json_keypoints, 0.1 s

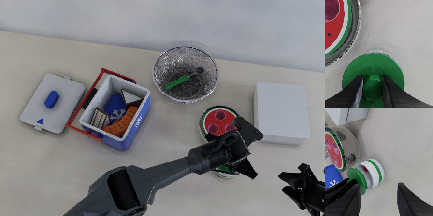R 277 -291 112, 46 57 -68, -56 -41 -72, 40. L 331 -143 82, 23 -14 -96, -56 -83 -2, 22. Camera 8 -3 963, 45 7 -89, 16 -99 0
{"right": {"points": [221.6, -358.8, 194.1, 293.7, -278.3, 134.0, 260.3, -303.1, 90.7]}, "left": {"points": [303.2, -126.4, 197.4, 319.2, -160.1, 81.4, 342.8, -125.4, 82.2]}}

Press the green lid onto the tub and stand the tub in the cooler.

{"right": {"points": [221.6, -358.8, 194.2, 293.8, -278.3, 134.1, 260.3, -303.1, 90.7]}, "left": {"points": [303.4, -127.0, 199.2, 322.2, -157.6, 83.7, 339.9, -131.5, 83.9]}}
